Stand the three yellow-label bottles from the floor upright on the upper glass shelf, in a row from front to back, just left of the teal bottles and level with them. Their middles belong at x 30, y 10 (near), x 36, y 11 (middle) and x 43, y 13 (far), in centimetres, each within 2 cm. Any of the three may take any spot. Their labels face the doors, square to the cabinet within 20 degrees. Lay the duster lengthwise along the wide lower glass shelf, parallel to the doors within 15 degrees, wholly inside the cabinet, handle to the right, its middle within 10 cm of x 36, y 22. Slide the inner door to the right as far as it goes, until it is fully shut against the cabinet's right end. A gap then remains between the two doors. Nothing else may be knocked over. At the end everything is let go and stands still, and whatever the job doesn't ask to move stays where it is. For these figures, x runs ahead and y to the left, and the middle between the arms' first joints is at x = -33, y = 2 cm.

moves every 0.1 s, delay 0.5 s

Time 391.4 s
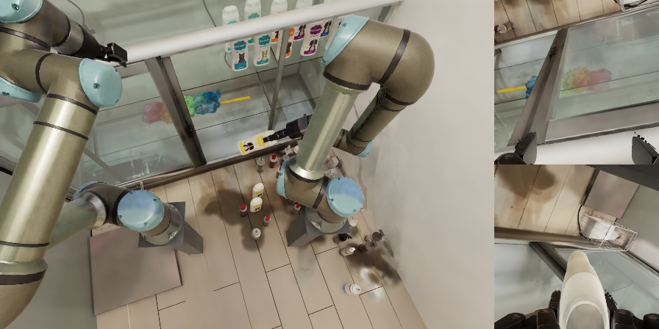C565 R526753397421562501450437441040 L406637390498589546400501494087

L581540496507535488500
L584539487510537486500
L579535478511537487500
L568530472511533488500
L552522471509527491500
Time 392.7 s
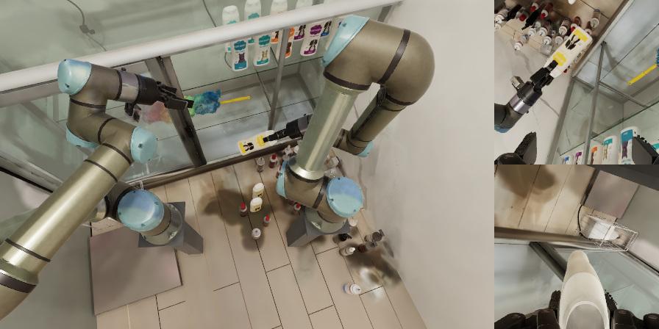C565 R526753397421562502449437441040 L457661381559570540431519570087

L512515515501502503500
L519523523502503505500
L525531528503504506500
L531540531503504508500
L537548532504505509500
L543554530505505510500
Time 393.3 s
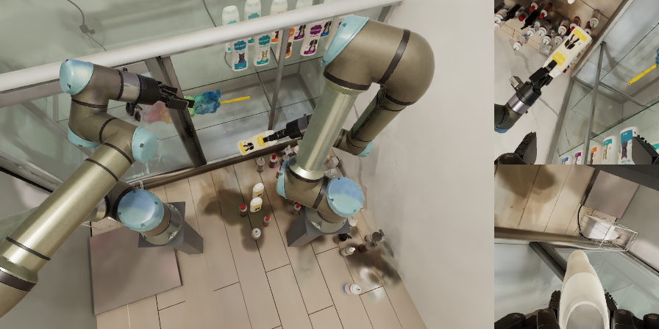C565 R526753397421562502449437441040 L458662382559570540431518570087

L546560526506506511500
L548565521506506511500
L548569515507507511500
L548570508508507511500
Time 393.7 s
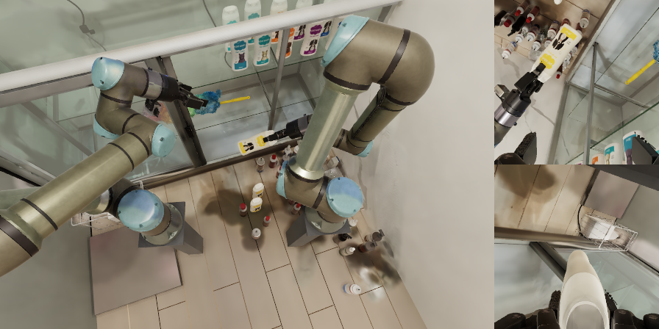C565 R526753397421562502449437441040 L469676394554574540433509574087

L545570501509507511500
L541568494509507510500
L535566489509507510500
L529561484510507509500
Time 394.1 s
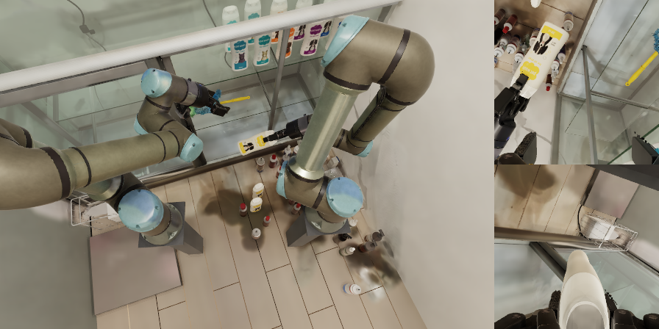C565 R526753397421562501449437441040 L484695402548577542438496579087

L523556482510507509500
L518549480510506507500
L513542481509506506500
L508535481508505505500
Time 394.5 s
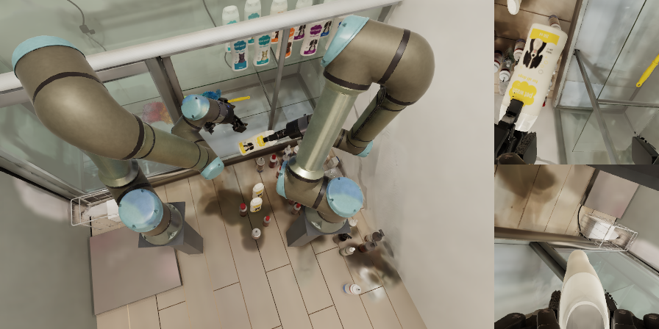C565 R526753397421562501449437441040 L502723402541578547448477583087

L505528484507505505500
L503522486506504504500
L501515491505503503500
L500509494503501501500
